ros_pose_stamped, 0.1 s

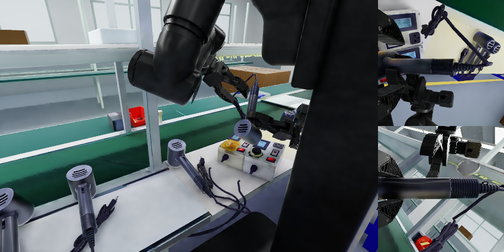R 114 -31 201, 76 59 26, 58 -45 -68, 34. L 152 -4 275, -31 -68 -67, -89 -5 46, 65. Camera -324 531 459, 77 -50 -40, -55 -84 0
right_pose: {position: {x: 0.1144, y: -0.0312, z: 0.2014}, orientation: {x: -0.605, y: 0.035, z: -0.599, w: 0.523}}
right_gripper: {position: 0.0342}
left_pose: {position: {x: 0.1522, y: -0.0044, z: 0.2754}, orientation: {x: 0.718, y: -0.564, z: 0.095, w: 0.396}}
left_gripper: {position: 0.0649}

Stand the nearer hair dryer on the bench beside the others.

right_pose: {position: {x: 0.1142, y: -0.0310, z: 0.2012}, orientation: {x: -0.605, y: 0.035, z: -0.599, w: 0.524}}
right_gripper: {position: 0.0000}
left_pose: {position: {x: 0.1486, y: -0.0111, z: 0.2710}, orientation: {x: 0.718, y: -0.564, z: 0.095, w: 0.396}}
left_gripper: {position: 0.0651}
